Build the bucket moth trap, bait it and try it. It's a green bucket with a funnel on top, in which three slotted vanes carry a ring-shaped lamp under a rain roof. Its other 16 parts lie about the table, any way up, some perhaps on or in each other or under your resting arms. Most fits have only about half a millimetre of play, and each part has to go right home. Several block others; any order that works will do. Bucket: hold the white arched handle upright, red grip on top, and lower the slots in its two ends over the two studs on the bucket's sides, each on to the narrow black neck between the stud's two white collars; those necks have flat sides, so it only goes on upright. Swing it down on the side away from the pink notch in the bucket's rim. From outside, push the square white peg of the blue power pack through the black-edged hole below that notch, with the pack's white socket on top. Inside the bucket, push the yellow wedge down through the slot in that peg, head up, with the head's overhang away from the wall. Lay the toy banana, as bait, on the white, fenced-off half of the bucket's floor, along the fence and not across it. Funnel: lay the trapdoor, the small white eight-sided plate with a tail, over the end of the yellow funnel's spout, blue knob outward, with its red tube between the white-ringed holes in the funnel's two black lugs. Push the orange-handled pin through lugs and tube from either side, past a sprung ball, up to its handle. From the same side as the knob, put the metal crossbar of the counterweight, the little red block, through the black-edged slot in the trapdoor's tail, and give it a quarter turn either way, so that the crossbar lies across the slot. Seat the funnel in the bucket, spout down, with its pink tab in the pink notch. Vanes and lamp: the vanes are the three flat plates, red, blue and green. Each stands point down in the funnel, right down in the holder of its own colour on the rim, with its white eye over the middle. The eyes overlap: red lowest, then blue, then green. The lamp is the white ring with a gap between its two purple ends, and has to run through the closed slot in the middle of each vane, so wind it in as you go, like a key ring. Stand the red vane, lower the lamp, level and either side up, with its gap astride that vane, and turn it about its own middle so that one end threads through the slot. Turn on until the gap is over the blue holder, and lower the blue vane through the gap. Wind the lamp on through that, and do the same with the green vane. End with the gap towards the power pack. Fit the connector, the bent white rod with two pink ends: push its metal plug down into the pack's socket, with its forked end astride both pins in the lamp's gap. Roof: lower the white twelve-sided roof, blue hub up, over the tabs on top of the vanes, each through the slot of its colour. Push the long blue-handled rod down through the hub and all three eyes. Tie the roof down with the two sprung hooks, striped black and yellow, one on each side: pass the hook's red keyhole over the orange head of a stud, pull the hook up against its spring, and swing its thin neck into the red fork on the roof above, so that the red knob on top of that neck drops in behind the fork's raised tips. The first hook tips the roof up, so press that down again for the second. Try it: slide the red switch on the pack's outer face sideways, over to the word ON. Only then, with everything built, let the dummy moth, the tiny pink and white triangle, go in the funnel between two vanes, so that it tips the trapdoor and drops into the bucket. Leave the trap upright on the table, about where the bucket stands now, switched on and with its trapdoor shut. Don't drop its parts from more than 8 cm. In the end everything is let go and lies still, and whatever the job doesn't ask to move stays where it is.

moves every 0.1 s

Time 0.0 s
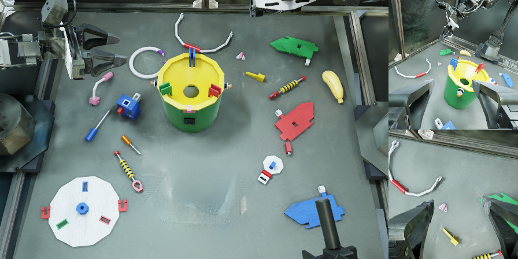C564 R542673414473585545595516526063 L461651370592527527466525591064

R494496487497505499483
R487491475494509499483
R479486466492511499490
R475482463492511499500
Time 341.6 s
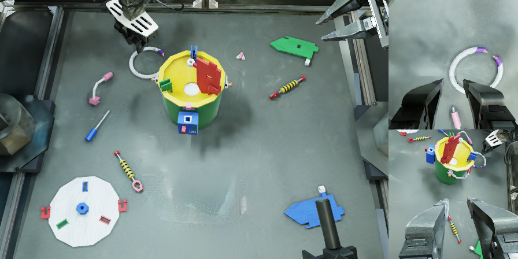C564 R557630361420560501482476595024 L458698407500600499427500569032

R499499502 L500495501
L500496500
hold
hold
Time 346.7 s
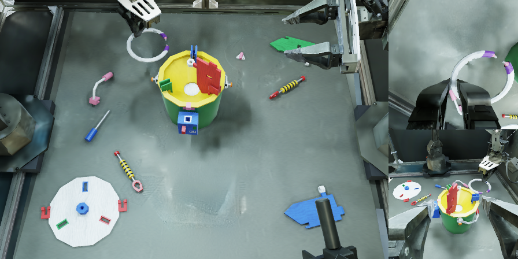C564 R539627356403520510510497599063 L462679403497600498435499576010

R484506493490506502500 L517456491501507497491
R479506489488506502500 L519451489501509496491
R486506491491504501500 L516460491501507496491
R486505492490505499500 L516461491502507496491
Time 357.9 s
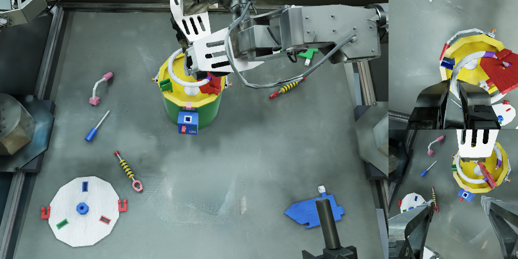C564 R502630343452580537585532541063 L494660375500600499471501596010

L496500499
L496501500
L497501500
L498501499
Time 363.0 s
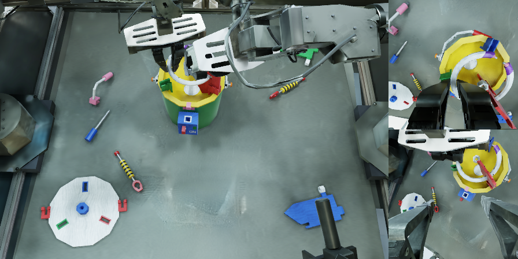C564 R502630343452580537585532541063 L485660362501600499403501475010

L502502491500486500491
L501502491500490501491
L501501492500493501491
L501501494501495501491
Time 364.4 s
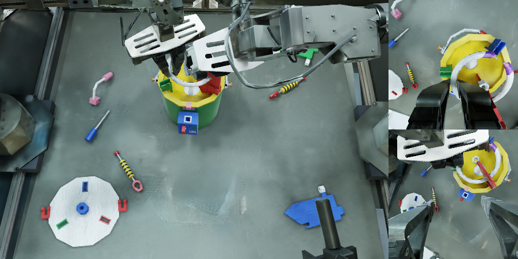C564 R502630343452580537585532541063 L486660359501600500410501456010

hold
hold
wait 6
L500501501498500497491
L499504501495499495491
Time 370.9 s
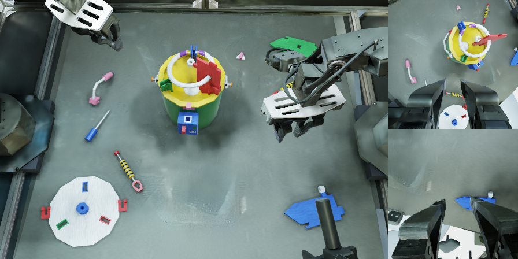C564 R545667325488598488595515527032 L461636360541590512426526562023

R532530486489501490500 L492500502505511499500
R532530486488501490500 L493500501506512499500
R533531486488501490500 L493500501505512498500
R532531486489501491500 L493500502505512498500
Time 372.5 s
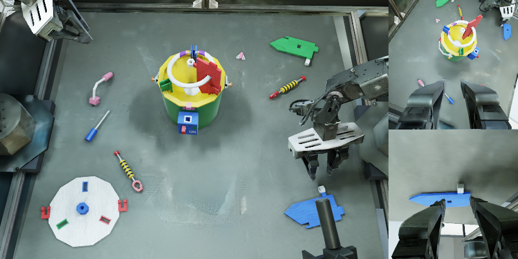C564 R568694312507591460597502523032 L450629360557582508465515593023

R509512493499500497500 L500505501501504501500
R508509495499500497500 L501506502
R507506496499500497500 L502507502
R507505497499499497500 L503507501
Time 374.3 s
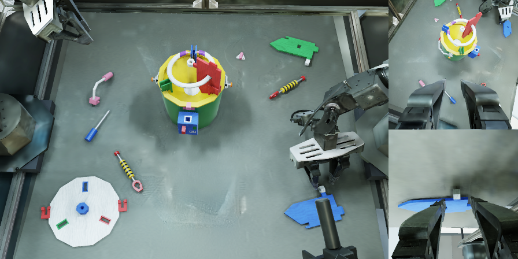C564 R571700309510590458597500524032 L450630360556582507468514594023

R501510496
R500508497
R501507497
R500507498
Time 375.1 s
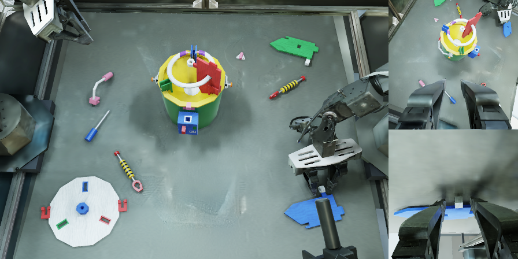C564 R571704307510590458597500524032 L451630360556582507468514594023

hold
hold
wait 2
R499500501500501501468
R500501501500501501468
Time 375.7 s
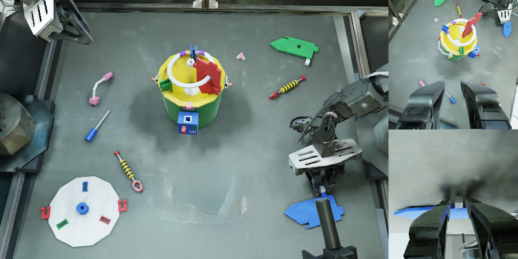C564 R571704307510590458597501523014 L451630360556582507468514594023

R500500501500500500482
R500500501500500500491
R500500501500500500491
R499500501500500500491
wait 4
R499486500
R499472500501499500491
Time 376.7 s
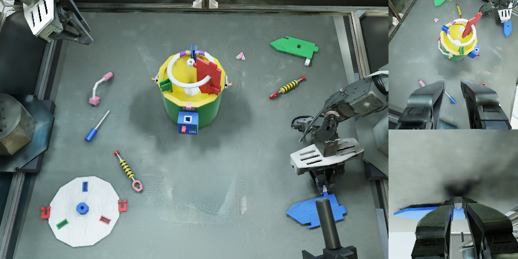C564 R572702307511590459597500524010 L451630360556582507468514594023

R491461502503493501491
R484458504506487503491
R486469503505488502491
R484471504507486503492
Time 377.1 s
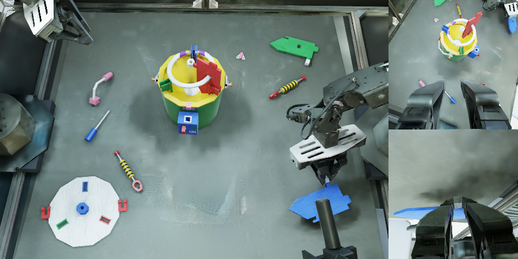C564 R569691309515593465593498535010 L451630360556582507468514594023

R481469506509483503491
R479466506511480503492
R478467506511480503491
R477469507511480503492
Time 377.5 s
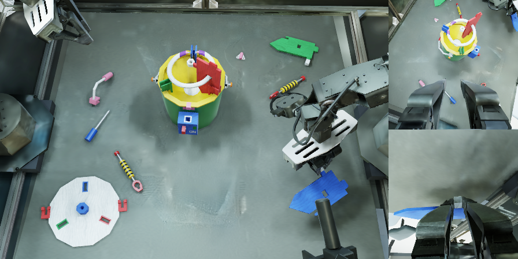C564 R565682312520596479585494553010 L451630360556582507468514594023

R477469507511480503491
R477469506511479503492
R476469506510479503492
R477469506510479503491
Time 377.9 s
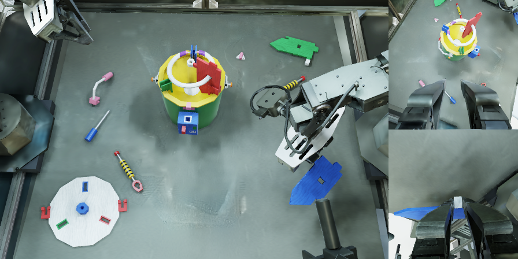C564 R557671316522598500567485573010 L451630360556582507468514594023

R477468507510480504492
R477468506511479504491 L514498497496497500500
R476468505511479504492 L527495494492493500500
R478471504509482504491 L539490490490492499500
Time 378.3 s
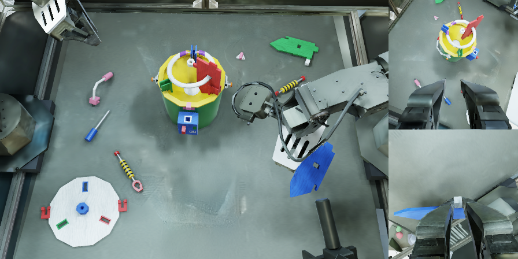C564 R551662320518597518547476585010 L456631359555584505461520590023

R480472504508484504492 L543486488490493498500
R483476504507486503491 L540486490491493498500
R483476502507486503491 L540486489490492498500
R483476502507486504492 L541486490490492497500
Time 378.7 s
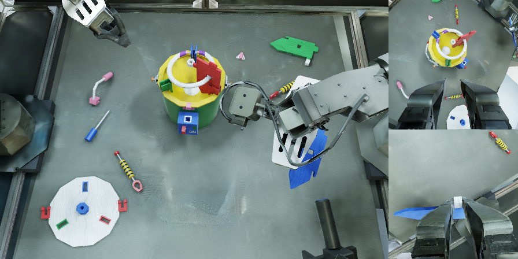C564 R546655322514595529531468589010 L469629356554584500451531581023

R484476502507486504491 L540485489491493497500
R484475502507486504492 L540485489490493497500
R484475502507486504492 L540484488490492497500
R483476502506487504492 L539484488490492497500
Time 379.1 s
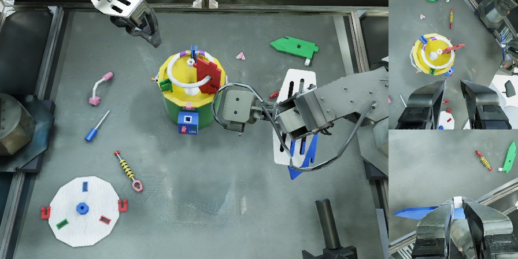C564 R542649324507592540516460590010 L483627354554584495442541570023

R483475502506487504492 L539483487490492497500
R483475503507486504492 L540483487490492497500
R484475502507486505492 L537483488491493498500
R484475501506487505492 L538483487490493497500
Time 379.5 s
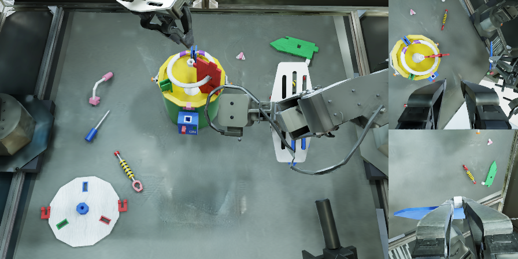C564 R538643326500588547503453588010 L495625351555583491435549559023

R483474502507486505492 L539483487490492497500
R484475502506487504492 L537483487490493497500
R484475502506487504492 L537482487490493497500
R484474502506487505492 L538482486490493497500
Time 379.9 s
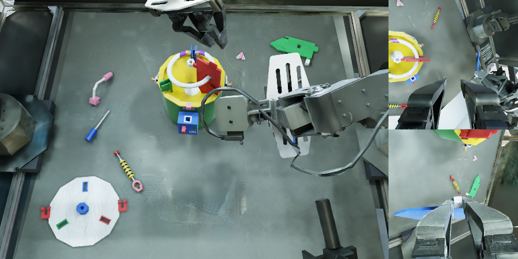C564 R532636329490583554487445582010 L511622348556582486429556542023

R484474502506487505492 L537481486490493497500
R489480499504491505492 L523484488494496497500
R489479500504491505491 L519485489496497497500
R487477500504489505491 L519486490496497496500
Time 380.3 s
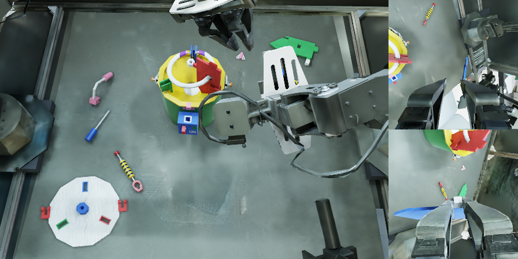C564 R529632330483579559477439576010 L521622345557580483426559532023

R486475501504488505492 L519487489496497497500
R489477499503491506492 L514486490497498496500
R491478500502492506492 L508487491498500496500
R492478499502493506491 L505488492499500496500
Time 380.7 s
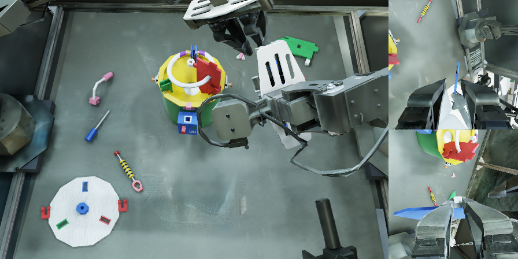C564 R526629331477576561469435570010 L526623344558580482425560527023

R492479499502493505492 L504488493500500497500
R493480499501494505492 L503488493500501497500
R493481498501494505492 L502487494501501496500
R494480499501494506492 L501488493501501496500
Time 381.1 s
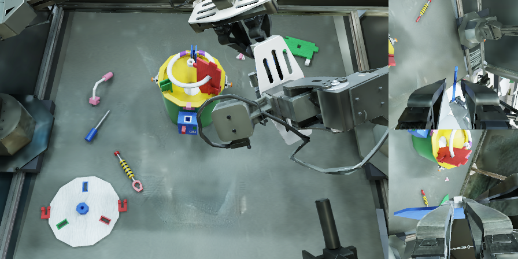C564 R524625332472574562464433564010 L528624343558580482425561526023

R494480499501494506492 L502489493501501496500
R496483498500496505492 L500489493
R498485498499498505492 L499489494
R498487497498499505492 L497487495
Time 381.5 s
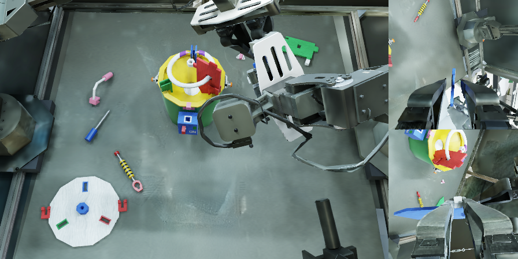C564 R523624333470572562462431562010 L529625343558579482425561526023

R499487497498499505492 L497487495
R499487497498499505492 L497487495
R499487497498499505492 L497487495
R499490498499499504492 L497487496
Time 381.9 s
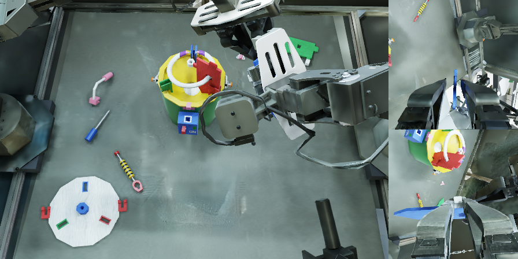C564 R523622332467572561463431562010 L529624342558579482425561527023

R500495498 L497487496
R500497499 L498489499
L499492500
L500496499
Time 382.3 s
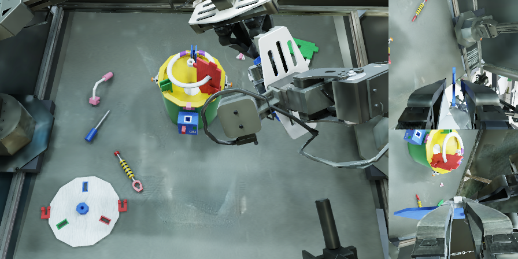C564 R522621332466572561464430562010 L528622342560578482427562527023

L500498500
hold
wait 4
L504506499501499500500
L507510497
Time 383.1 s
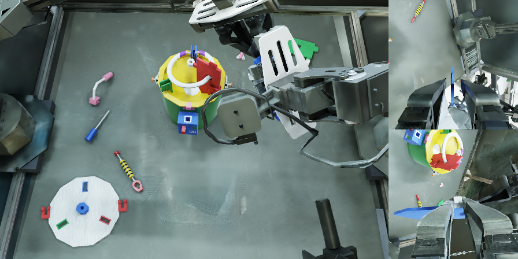C564 R522621332466572561464430562010 L529621341561577483428563527023

L507512496501499501500
L507515498
L507519499
L509520500
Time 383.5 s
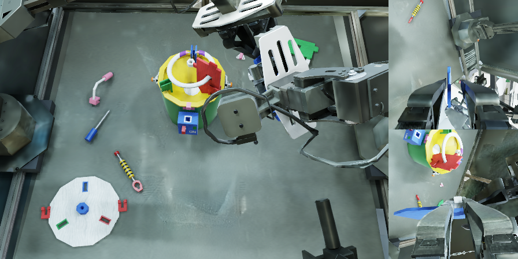C564 R522621332466572561465430562010 L530622340562577484428564528023

L508520500
L507520500500500503500
L507519499
L507518499
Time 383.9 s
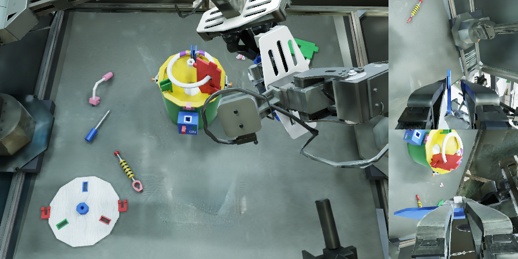C564 R522621332466572561465430562010 L532624340562577484428564528023

L506518499
L504514500
L503513501
L503512502
L503512501
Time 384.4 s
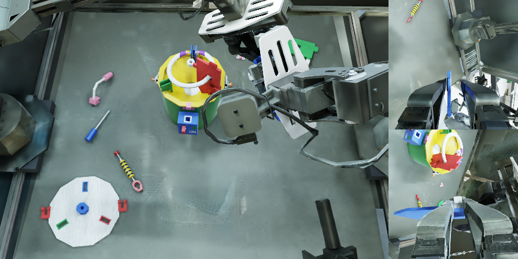C564 R522621332466572561465430562010 L532625340562577484428564528023

L503512501
L502509500
L501506501
L500503500
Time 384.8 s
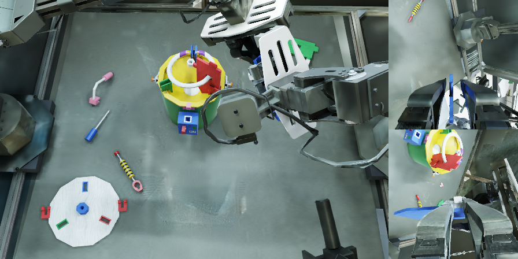C564 R522621332466572561465430562010 L533627340561578484427562528023

L500503500
L500502501
hold
L500501500500500500476
L500501500500500500476
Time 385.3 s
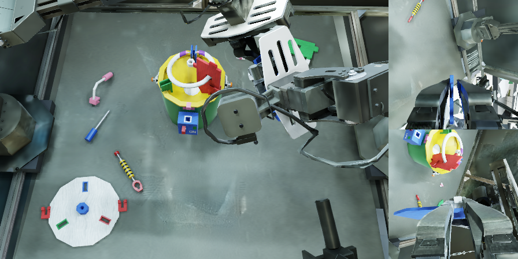C564 R523620332466572561465430562010 L533628340560578484427562528008

L500501501500500500489
hold
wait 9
R499500500500500500514
R499500500500500500513
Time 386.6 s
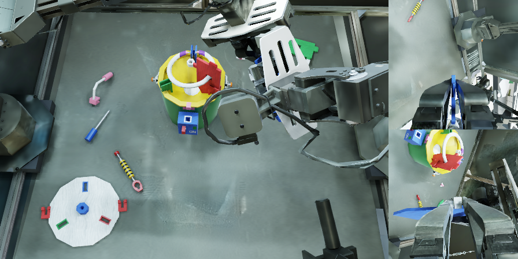C564 R522620332465572560465430562016 L533628340560578484427562528004

R499501501500500500510
R501501502
R502501501
R502501500
R502501500
hold
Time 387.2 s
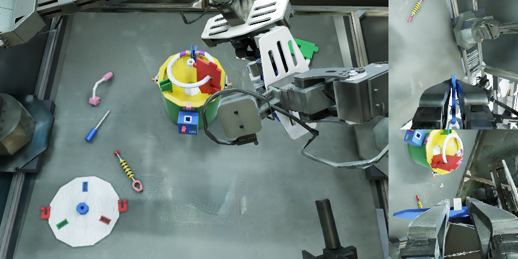C564 R522620332465572560465430562021 L533628340560578484427562528004

hold
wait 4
R504492494
R509484487
R510484489495499501500 L490496511505497503496
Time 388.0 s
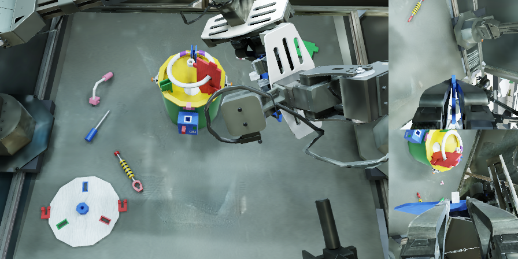C564 R524618330466573560465431563021 L533628340560579484426561528004

R509488493492497502500 L481491523510495505496
R507492499493497502500 L482488520509496503496
R506496507490497504540 L480482523509495502496
R506502513487497504540 L477483528511492504496
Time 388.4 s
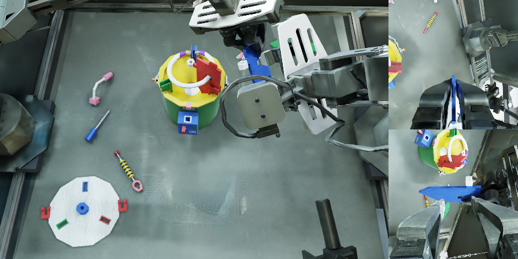C564 R527616330462577551464437569044 L527626347555583496421554531004

R506504517487497503528 L475485529512492505496
R506505519486496503509 L474483532512491505496
R506509519485496503500 L472482533513490505496
R505509517486496503500 L476484531511491505496
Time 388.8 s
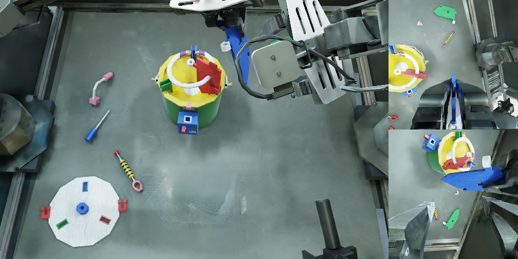C564 R529617337456583536464448577063 L518623356548587514415543530004

R505511518485496504500 L475485532512490505496
R505512520483495504500 L474487535512488506496
R504510517486497503500 L478488529510490505496
R504511519484497503500 L476493530510489506496
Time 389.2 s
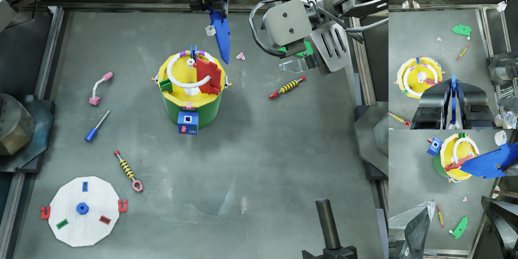C564 R531620344451585519462460583063 L510621366538588529408532525004

R504515519481495504500 L474497533511487508496
R503517525478496504500 L474506532511487511496
R502517526477497504500 L476516528509488513496
R498519523476496504500 L480525524508490515496
